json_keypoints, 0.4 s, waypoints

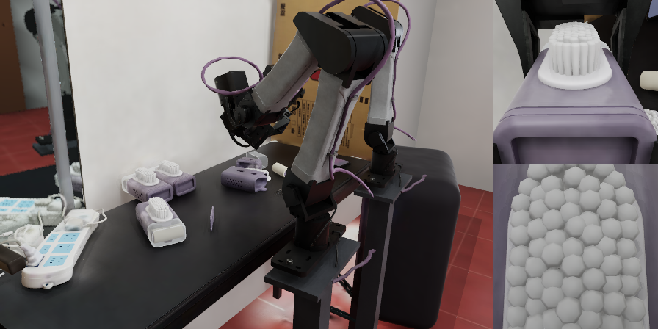R 314 -70 165, 16 88 -45, 80 16 58, 72. L 278 14 193, 37 -88 -29, -79 -15 -59, 69. Camera -272 868 447, 52 -79 -34, -83 -55 0
{"right": {"points": [294.9, -175.3, 219.7, 277.1, -77.3, 138.7, 350.5, -63.0, 191.8]}, "left": {"points": [233.0, 120.0, 227.4, 242.5, 7.7, 166.7, 313.3, 20.7, 219.2]}}

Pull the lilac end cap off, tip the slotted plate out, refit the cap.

{"right": {"points": [292.7, -171.1, 222.9, 278.7, -68.0, 153.2, 336.3, -57.2, 194.7]}, "left": {"points": [223.3, 120.3, 236.7, 227.9, 10.9, 165.1, 312.5, 25.4, 223.9]}}
